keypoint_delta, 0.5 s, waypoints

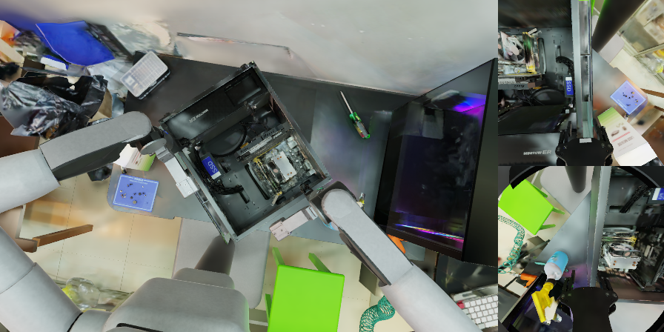R 180 843 -45, 6 100 -1, -55 4 83, 51. L -213 855 96, 4 100 -3, -84 2 -54, 55. Camera 1028, 0 100 6, 100 0 0

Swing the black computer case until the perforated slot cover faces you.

R461501460472496477496501480 L508497547494500528498498501
